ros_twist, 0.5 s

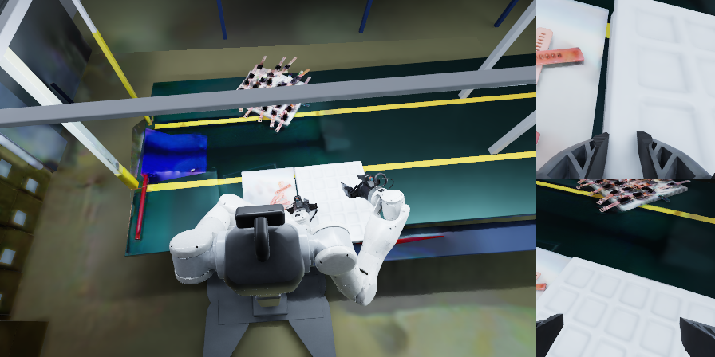R 352 -394 229, 74 33 -59, 41 -91 0, 80. L 354 -193 39, 74 -17 -65, 2 -96 28, 19. Camera -184 -21 1330, 46 -1 -89, -5 -100 -2

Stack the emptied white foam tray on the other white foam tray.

right_twist: {linear: {x: 0.000, y: 0.000, z: 0.000}, angular: {x: 0.00, y: 0.00, z: 0.00}}
right_gripper: {position: 0.080}
left_twist: {linear: {x: 0.000, y: -0.002, z: -0.014}, angular: {x: 0.02, y: 0.00, z: 0.01}}
left_gripper: {position: 0.000}
